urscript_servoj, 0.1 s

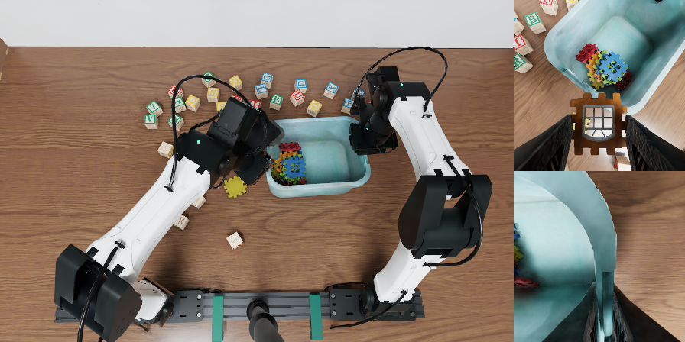R joints 1 112 91 -70 -1 -3, 364 -244 103, -1 1 -100, 6 -100 -1, 13. L joints -33 90 76 -49 13 11, 306 17 186, 28 -43 -86, -74 -67 10, 49. Camera 20 37 893, 35 -2 -94, -1 -100 2
servoj([0.0230, 1.9553, 1.5894, -1.2278, -0.0214, -0.0562]) # right
rq_move(222) # right
servoj([-0.5762, 1.5637, 1.3333, -0.8468, 0.2231, 0.1978]) # left
rq_move(130) # left

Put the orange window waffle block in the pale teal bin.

rq_move(240) # right
servoj([-0.7278, 1.8564, 1.6689, -1.0158, 0.0425, -0.3427]) # left
rq_move(159) # left
